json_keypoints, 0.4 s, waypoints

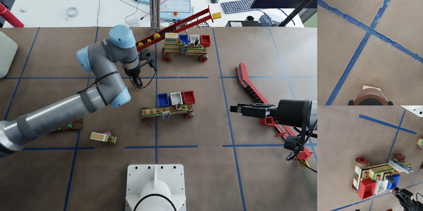R 320 -291 252, 34 64 -69, -27 77 58, 65. L 538 95 57, 1 -2 -100, -90 -44 0, 52. Camera 184 -5 699, 32 -2 -95, -3 -100 1
{"right": {"points": [279.3, -367.9, 334.8, 331.7, -324.0, 227.6, 308.6, -258.8, 276.2]}, "left": {"points": [537.0, 97.6, 177.1, 505.8, 79.8, 57.2, 570.2, 111.1, 57.1]}}

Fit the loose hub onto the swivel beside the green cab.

{"right": {"points": [387.8, -316.0, 289.7, 409.2, -251.4, 185.6, 423.8, -210.5, 234.5]}, "left": {"points": [511.4, 56.4, 219.9, 525.2, 3.0, 112.3, 554.5, 12.2, 115.9]}}
